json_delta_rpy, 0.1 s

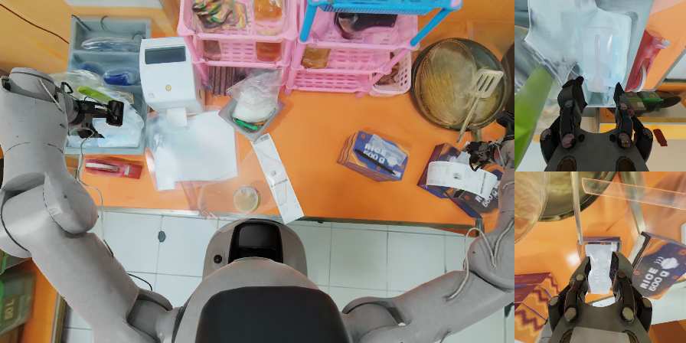R 458 -695 105, 23 -12 -97, -48 -88 0, 34. L 482 518 157, 0 0 -100, -100 -3 0, 50. Camera 285 13 931, 10 0 -100, 4 -100 0

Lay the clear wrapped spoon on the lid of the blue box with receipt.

{"right": {"position": {"x": 0.5, "y": -0.5, "z": -2.8}, "grip": 0.23}, "left": {"position": {"x": 1.2, "y": -1.9, "z": 0.1}, "rotation": {"roll": -0.5, "pitch": -0.3, "yaw": 0.0}}}
